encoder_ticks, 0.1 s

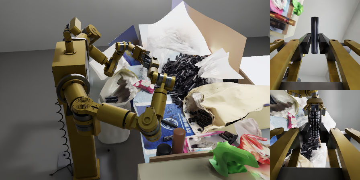R joints 1 40 26 -101 111 47 -88, 416 -33 389, 16 94 -31, 34 25 91, 20. L joints 50 74 -61 -117 -59 39 -105, 412 19 375, 23 -96 18, 34 25 91, 19. Camera 111 -1490 1211, 11 82 -56, 99 -14 0
2058,2506,2338,900,3316,2579,1048,20,2614,2890,1359,721,1375,2495,854,19

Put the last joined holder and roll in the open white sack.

2058,2509,2339,904,3319,2583,1044,0,2615,2888,1361,721,1375,2496,856,0
